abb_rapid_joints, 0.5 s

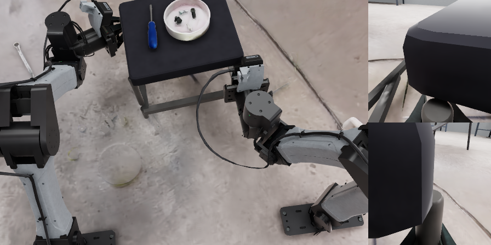R joints 39 90 29 56 38 0, 374 -144 178, 100 1 -8, 1 -100 6, 15. L joints -6 127 80 39 59 3, 534 113 169, 43 -90 -8, -90 -43 8, 14. Camera -39 39 883, 36 -4 -93, -13 -99 -1
T_ROB_R: MoveAbsJ [38.5,90.5,28.7,56.0,37.9,0.0], vmax, fine, tool0;
T_ROB_R: g_MoveTo 15.3;
T_ROB_L: MoveAbsJ [-5.7,127.4,80.3,38.9,58.8,2.5], vmax, fine, tool0;
T_ROB_L: g_MoveTo 14.4;

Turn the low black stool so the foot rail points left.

T_ROB_R: MoveAbsJ [26.4,87.4,26.8,63.5,14.9,0.0], vmax, fine, tool0;
T_ROB_R: g_MoveTo 0.0;
T_ROB_L: MoveAbsJ [-8.6,114.0,63.8,49.8,45.0,0.9], vmax, fine, tool0;
T_ROB_L: g_MoveTo 0.0;
